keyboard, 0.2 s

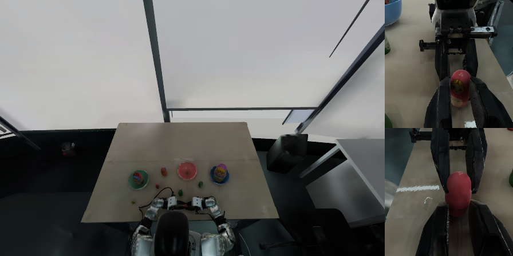R -15 1067 261, -92 38 -2, -1 2 100, 19. L -27 1038 261, 98 21 2, 2 -2 -100, 17. Camera 1077, 1 76 65, 100 -2 0

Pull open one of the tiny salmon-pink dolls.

R> x9 L> x8
